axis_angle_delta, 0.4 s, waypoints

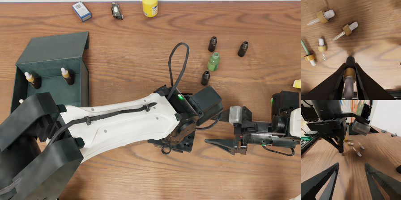R 242 -117 65, 15 96 -25, 99 -15 4, 61. L 210 -12 53, 12 3 -99, -18 -98 -6, 22. Camera 6 -4 711, 44 7 -90, 5 -100 -5

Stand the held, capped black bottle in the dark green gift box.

right position: 9.3 -3.0 0.3; rotation: 0.10 0.28 -0.96 11.1; gripper: 6.2
left position: 6.6 13.5 9.7; rotation: -0.17 -0.15 0.97 18.7; gripper: 1.0
